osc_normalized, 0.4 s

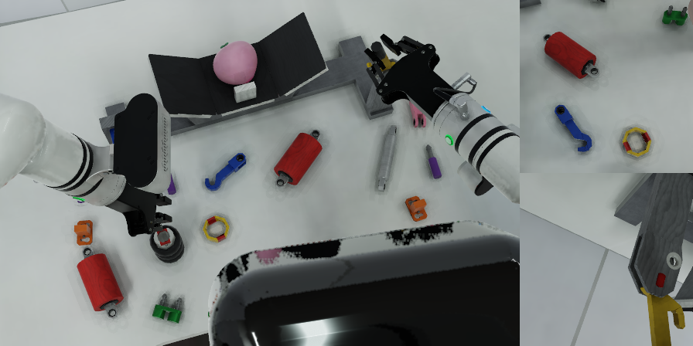R 427 -195 189, 91 28 -31, -38 86 -34, 20. L 307 129 121, -1 -34 -94, -98 18 -6, 17. Camera 16 71 922, 36 -9 -93, -24 -97 0

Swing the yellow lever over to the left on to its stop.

[-0.004, 0.059, -0.022, -0.213, -0.064, 0.075, 0.29, 0.000, 0.000, 0.000, 0.000, 0.000, 0.000, 0.39]
